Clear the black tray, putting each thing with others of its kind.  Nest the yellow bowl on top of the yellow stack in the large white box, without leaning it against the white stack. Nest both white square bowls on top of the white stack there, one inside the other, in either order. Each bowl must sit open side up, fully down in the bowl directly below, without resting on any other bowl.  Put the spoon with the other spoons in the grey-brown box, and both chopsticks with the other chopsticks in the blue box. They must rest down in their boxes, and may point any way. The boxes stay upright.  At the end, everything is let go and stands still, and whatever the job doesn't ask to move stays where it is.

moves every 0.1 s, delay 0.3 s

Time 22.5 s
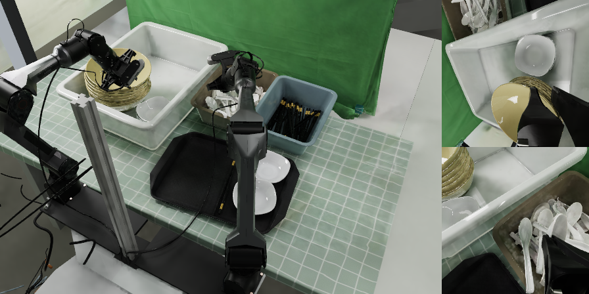C546 R502715522472577557590501543004 L433700509531587538443549434027

R499496500 L503501496
R499496499 L502501496
R499496499 L502501496
R499497498 L502500496
R499497498 L502500497
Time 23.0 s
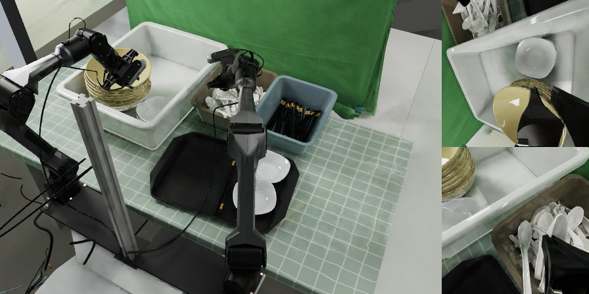C546 R502715524470577556589501546004 L435700509531587537441548435027

R499497499 L501500498
R499497499
R499497500
hold
hold
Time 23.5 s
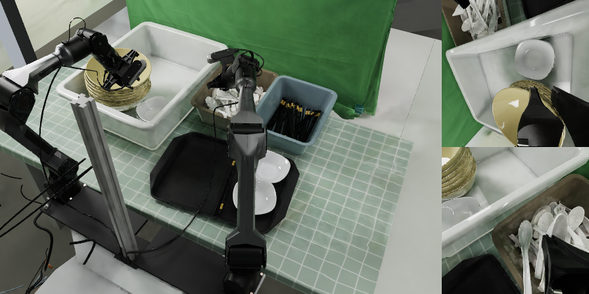C546 R502715524470577556589502546004 L435700508532588536441548435027

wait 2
R499508503
R497516506
R496524507
R496528508
R496529507
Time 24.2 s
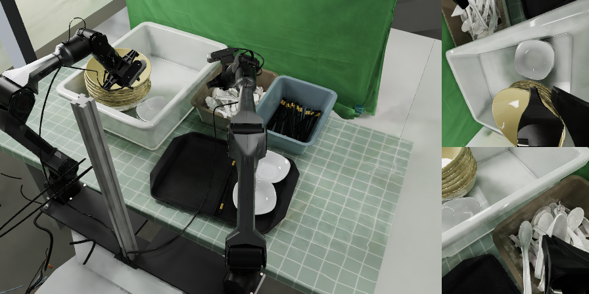C546 R502715524469577556588501547004 L435700508532588535441548435027

R495529506
R495525505
R495522504
R496515503501501500514
R497509502
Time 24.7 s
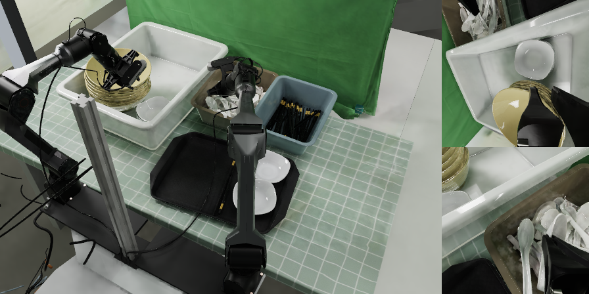C546 R502726526469577555589502546004 L435700508532588535441548435027

R497505502501501500511
R496503501
R496502500500500500505 L507501493501503499500
R495502500 L514502485501506498500
R496501500 L522503476502510497500
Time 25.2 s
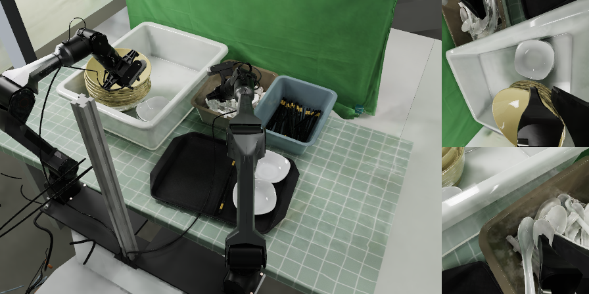C546 R501729527470577556589502546017 L435700508532588535441548435027

R497501499 L527501471503511496500
R497501499 L527500472503511495500
R500494497 L528500472503510494500
R502486495 L528500471503511494500
R504480493 L530500469504511494500
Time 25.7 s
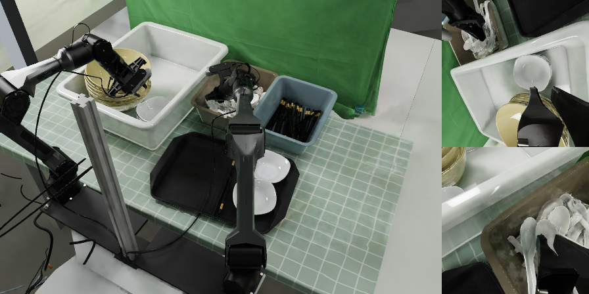C546 R500730527469577555589502546021 L444702498538587530433549444027

R502483493 L521499479503507496500
R508481488500502500500 L520499480504507496500
R514479484499503500500 L523500478504509495500
R518475481498504500500 L528501473504512495500
R515479486499504500500 L520500481503508496500
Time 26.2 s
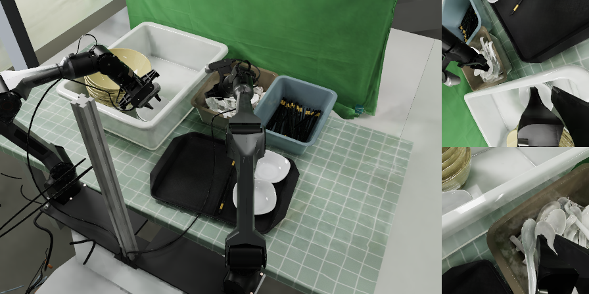C546 R500725525469577556588501547021 L454703486547585525428553455027

R519487481498507500500 L521501480503508496500
R524495474496511499500 L524504477503509496500
R530496470496514499500 L529505473503511496500
R525495480499511499500 L522504481503508497500
R526494481499512498500 L522506481503507497500
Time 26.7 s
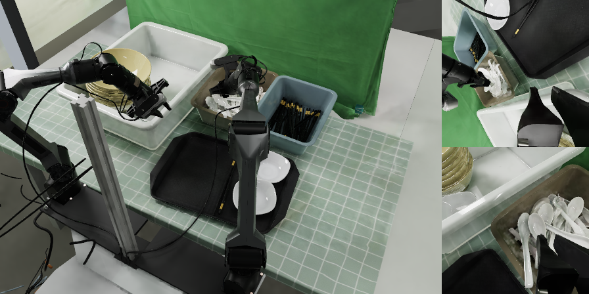C546 R505718518471578556591503542021 L463703476554582520425558467027

R528495478499513498500 L525508478503508496500
R531496473497515499500 L529511473502509496500
R525496481499512499500 L521509481502507497500
R526496480499512499500 L520512481502506498500
R528496477498513498500 L522516479502506498500
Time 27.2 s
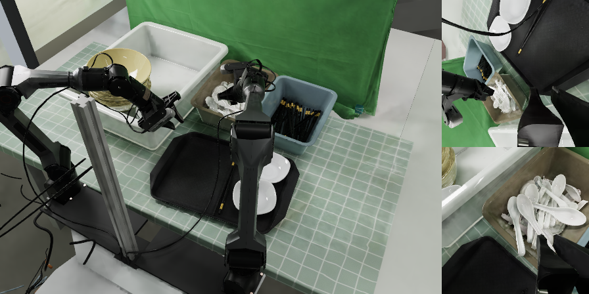C546 R516717506482581556597504524021 L474706464560579513423561481027

R531496472497515498500 L527520475501507498500
R525496480499512498500 L520515482501505498500
R525497480499512499500 L519517482501504498500
R527497477498513499500 L521520480501504497500
R532497472497515498500 L524525477501505498500
